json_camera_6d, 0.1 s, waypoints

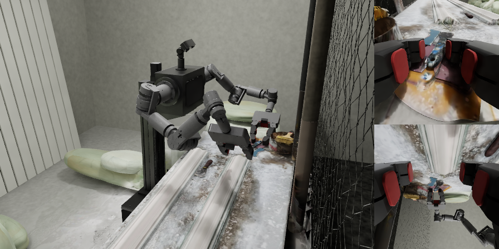R 266 151 1721, 31 45 84, -90 -14 41, 106. L 458 107 2106, -38 62 -69, -91 -10 41, 56. Base. Head 8 52. Camera 853, 0 -94 -34
{"right": {"position": [0.266, 0.151, 1.721], "rotation": [-0.302, 0.884, -0.358, -0.902, -0.144, 0.406], "gripper": 0.106}, "left": {"position": [0.458, 0.107, 2.106], "rotation": [-0.184, -0.778, -0.600, -0.908, -0.098, 0.407], "gripper": 0.056}, "base": [0.000, 0.000, 0.000], "head": [0.138, 0.906]}

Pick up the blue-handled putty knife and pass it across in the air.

{"right": {"position": [0.266, 0.151, 1.721], "rotation": [-0.304, 0.883, -0.358, -0.903, -0.147, 0.405], "gripper": 0.106}, "left": {"position": [0.457, 0.107, 2.106], "rotation": [-0.187, -0.777, -0.601, -0.907, -0.098, 0.409], "gripper": 0.027}, "base": [0.000, 0.000, 0.000], "head": [0.138, 0.905]}
